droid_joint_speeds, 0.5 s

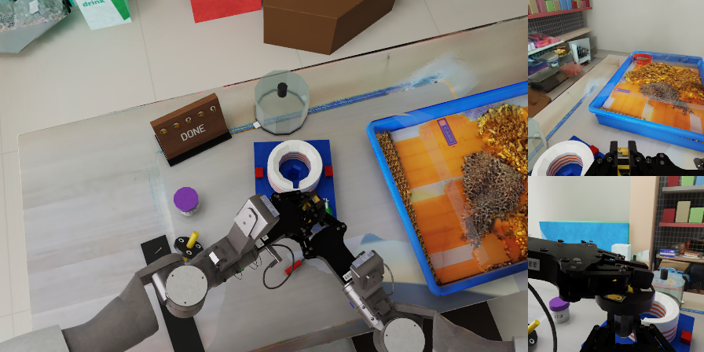R joints -9 52 -53 -118 17 -19 -44, 374 -120 146, 95 30 1, 30 -95 0, 20. L joints -70 37 103 -110 -65 -6 7, 378 -135 206, 30 -93 -19, -95 -31 -1, 12. Camera 160 26 985, 34 -11 -93, -31 -95 0

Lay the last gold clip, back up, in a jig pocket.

[0.00, 0.00, 0.00, 0.00, 0.00, 0.00, 0.00, 1.00, 0.01, -0.01, 0.01, 0.02, 0.01, -0.01, 0.00, 0.93]
